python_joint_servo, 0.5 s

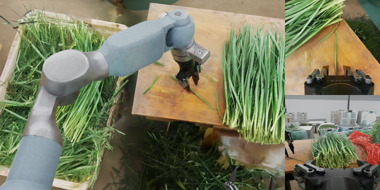R joints -96 77 33 129 11 -13 -4, 423 -200 127, 95 17 -24, 17 -98 -2, 104. L joints -21 -70 64 -46 -20 9 72, 606 76 31, -8 -33 -94, -97 23 0, 37. Camera 141 14 1169, 30 16 -94, 49 -87 0
right.servo_j([-1.683, 1.352, 0.568, 2.244, 0.193, -0.232, -0.063])
right.gripper.move(0.104)
left.servo_j([-0.360, -1.213, 1.110, -0.810, -0.344, 0.149, 1.248])
left.gripper.move(0.037)

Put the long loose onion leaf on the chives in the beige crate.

left.servo_j([-0.342, -1.229, 1.136, -0.783, -0.364, 0.127, 1.219])
